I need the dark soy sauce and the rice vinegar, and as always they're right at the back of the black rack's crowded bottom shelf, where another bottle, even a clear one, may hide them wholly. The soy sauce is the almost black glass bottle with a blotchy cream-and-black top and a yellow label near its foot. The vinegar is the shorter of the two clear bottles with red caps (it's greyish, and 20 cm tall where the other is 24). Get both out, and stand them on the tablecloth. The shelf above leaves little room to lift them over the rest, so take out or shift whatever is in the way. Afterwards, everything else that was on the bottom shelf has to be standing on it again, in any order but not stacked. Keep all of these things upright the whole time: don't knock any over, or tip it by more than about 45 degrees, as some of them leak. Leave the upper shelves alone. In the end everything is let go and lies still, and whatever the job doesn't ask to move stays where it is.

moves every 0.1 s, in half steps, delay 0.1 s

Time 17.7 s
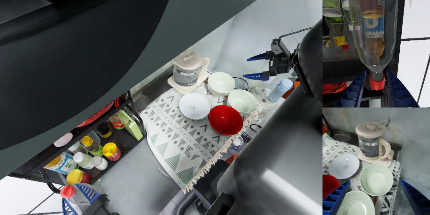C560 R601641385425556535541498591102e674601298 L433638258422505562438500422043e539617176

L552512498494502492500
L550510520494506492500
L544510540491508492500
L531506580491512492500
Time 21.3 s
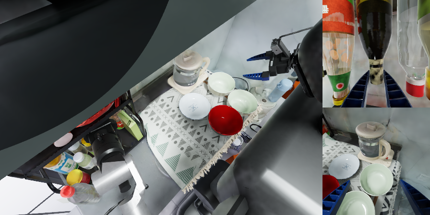C560 R601641385425556535541498591102e674601298 L433647328448531580416500445026e505638216

L500492500500500500488
L500488500500500500488
L499482501
L499476501
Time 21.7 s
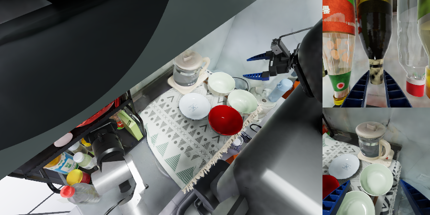C560 R601641385425556535541498591102e674601298 L434647328448532579416500445026e505638216

L497478503
L496484501
L497490500
L497490500
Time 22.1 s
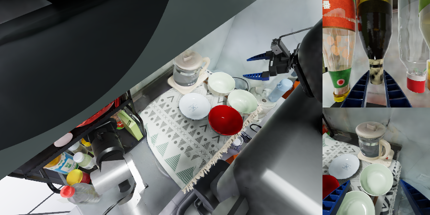C560 R601641385425556535541498591102e674601298 L434646328448532579416500445026e504638216

L497490500
L497490500
L499492501
L499494501
L499496501
hold
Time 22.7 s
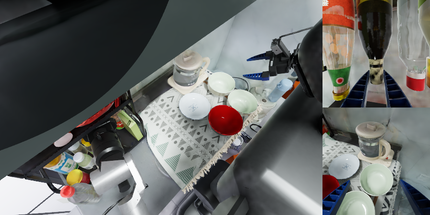C560 R601641385425556535541498591102e674601298 L434645328448531580416500445026e504638216

hold
hold
L511498491
L521496484500504500490
L549498467499512499490
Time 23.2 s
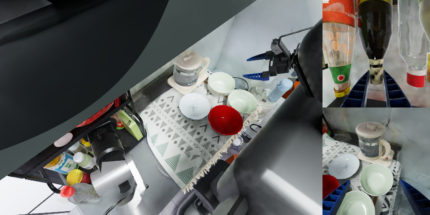C560 R601641385425556535541498591102e674601298 L435643327448530580416500446026e505638214

L571496455499516499490
L590496453497518500490
L597496455497518500490
L587496451499516499490
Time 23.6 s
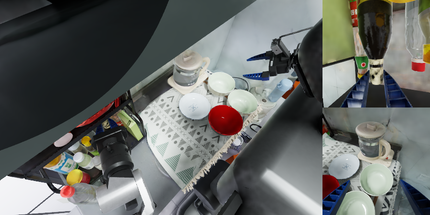C560 R601641385425556535541498591102e674601298 L450641319457530585410499456026e508633200

L574500447499514499490
L570504442499516499490e511430411
L575504442499516499490e507416412
L593514462496518499490
